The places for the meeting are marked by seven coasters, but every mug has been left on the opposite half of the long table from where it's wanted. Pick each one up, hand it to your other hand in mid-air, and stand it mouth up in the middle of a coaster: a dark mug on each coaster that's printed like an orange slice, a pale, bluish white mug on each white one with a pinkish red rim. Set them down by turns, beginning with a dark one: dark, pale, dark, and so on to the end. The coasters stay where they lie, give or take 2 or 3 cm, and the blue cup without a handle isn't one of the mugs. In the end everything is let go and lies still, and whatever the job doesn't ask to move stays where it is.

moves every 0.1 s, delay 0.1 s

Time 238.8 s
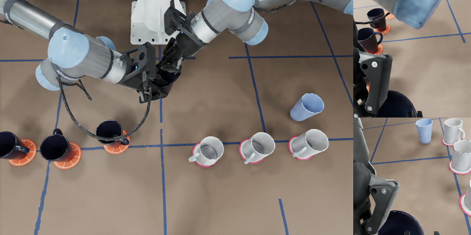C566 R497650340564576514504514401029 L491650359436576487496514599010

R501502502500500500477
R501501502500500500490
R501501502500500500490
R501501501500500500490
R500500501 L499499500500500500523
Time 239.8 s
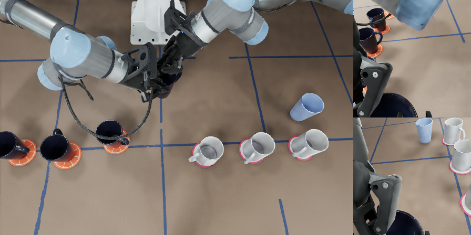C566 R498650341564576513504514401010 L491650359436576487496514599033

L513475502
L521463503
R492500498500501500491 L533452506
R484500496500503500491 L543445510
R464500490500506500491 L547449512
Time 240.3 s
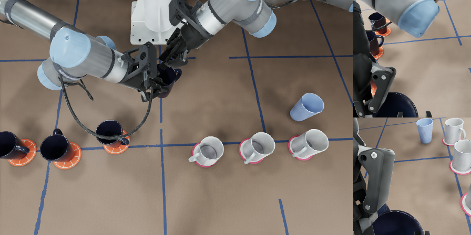C566 R497650341564576514504514401010 L495642361436576487496514599033

R447499485500509500491 L549455514
R426498480500512500491 L542466512
R411498476500514500491 L535475510
R400497473500516500491 L524485507
R393497472500517500491 L515491504
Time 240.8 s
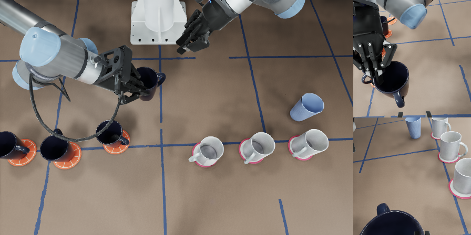C566 R480650337565576508495514401010 L507629365436576487496514599033

R390497471500518500491 L509496502
R388497471499518500491 L505498500
R388497471499518500491 L503500499
R387497471499518500491 L502500499
R387497471500518500491 L502500499
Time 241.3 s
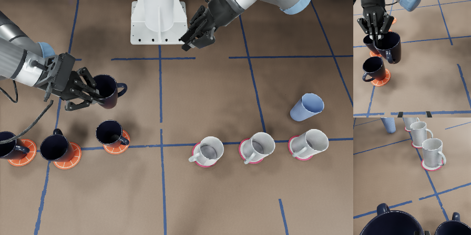C566 R448650329565576496477514404010 L510627365436576487496514599033

R387497471500518500491
R387497472500518500491
R386498471500518500491
R386499471500518500491
R386499471500518500491
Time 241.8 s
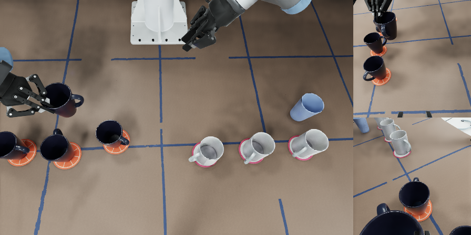C566 R414649320563576484460514410010 L511627365437576487496514599033

R386499472500519500491
R386499472500519500491
R386498472500519500491
R385498472500518500491
R385499472499518500491
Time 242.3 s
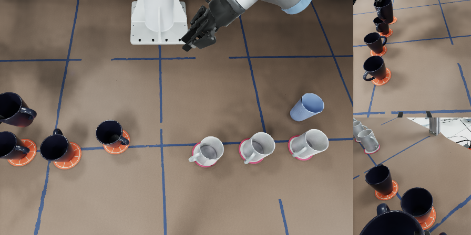C566 R380649311559576472443514419010 L511627365437576487496514599033

R385499472499518500491
R388509473499518500491
R390518473500518500491
R405537477500515500491
R419554480500513500491
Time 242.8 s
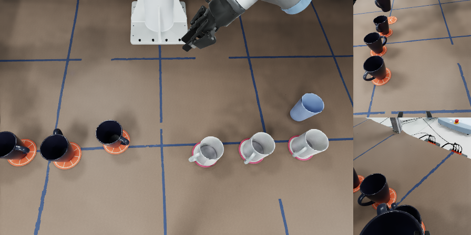C566 R346650303552576462429514431010 L511627365437576487496514599033

R442563485500509500491
R460568490500506500491
R477560495500504500491
R488550497
R494534499
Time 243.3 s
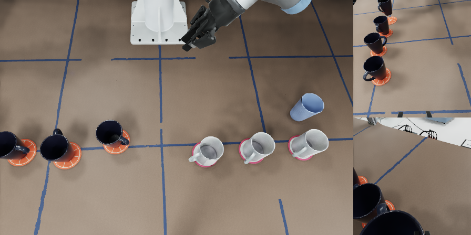C566 R329668299549576457423514438010 L511627365437576487496514599033

R498521499
R500511499
R500506499
R501502499
hold
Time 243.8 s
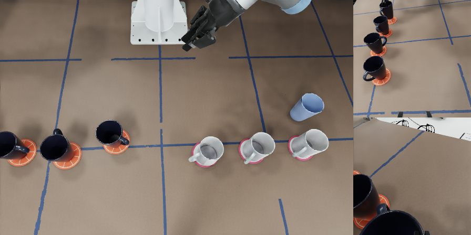C566 R328675299548576456422514439010 L510627365437576487496514599033

hold
hold
hold
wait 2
R498500501
R498500501
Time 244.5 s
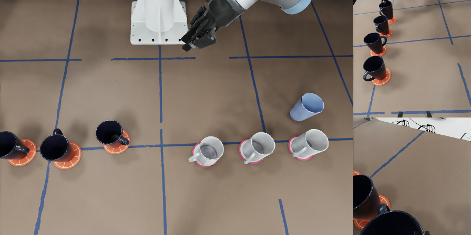C566 R329675299548576457422514438010 L510627365437576487496514599033

hold
hold
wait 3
R500505499
R499510499
R500513498
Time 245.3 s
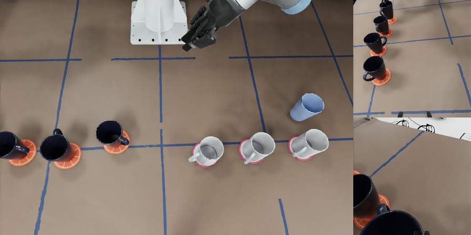C566 R328675299548576456422514439010 L510627365437576487496514599033

R501516498
R501514499
R501512499
R502509500500499500525
R502507500500499500525
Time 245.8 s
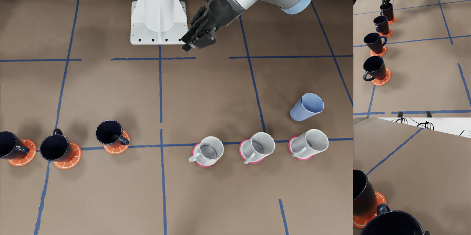C566 R327678299548576456422514439010 L510627365437576487496514599033

R502505500500499500525
R502503500500500500525
R501494501500500500520
R500485502
R496465504
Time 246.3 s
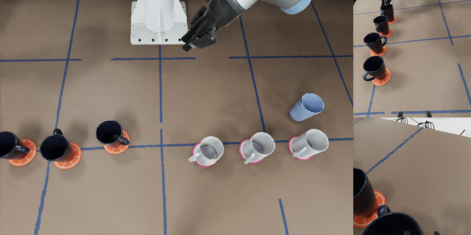C566 R328679298548576456422514438035 L510627365437576487496514599033

R491447505
R475433507
R461424509
R451428510
R446434510
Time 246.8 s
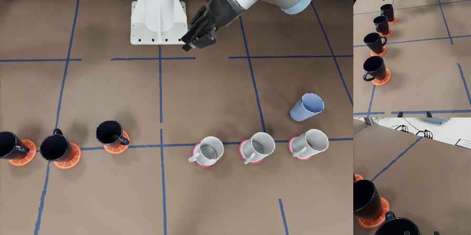C566 R322664300548576456422514438035 L510627365437576487496514599033

R452449509
R460461508
R473475505
R484486504
R491493502
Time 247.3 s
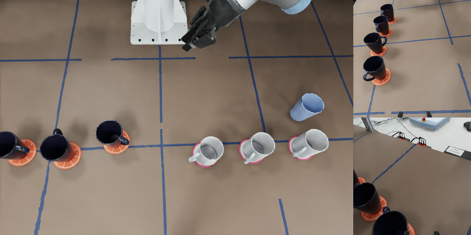C566 R309649302548576456422514438035 L510627365437576487496514599033

R496497501
R498499501
hold
hold
hold
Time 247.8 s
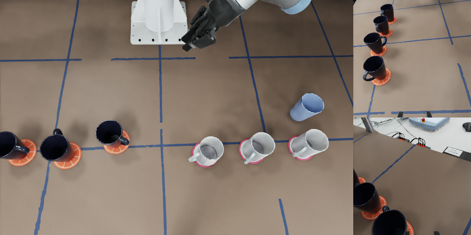C566 R308647303548576456422514438035 L510627365437576487496514599033

hold
hold
hold
hold
hold
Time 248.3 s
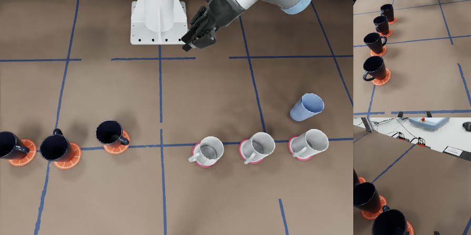C566 R307647303548576456422514439035 L510627365437576487496514599033

hold
hold
hold
hold
hold
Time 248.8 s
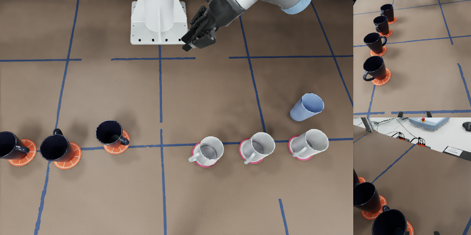C566 R307647303548576456422514439035 L510627365437576487496514599033

done
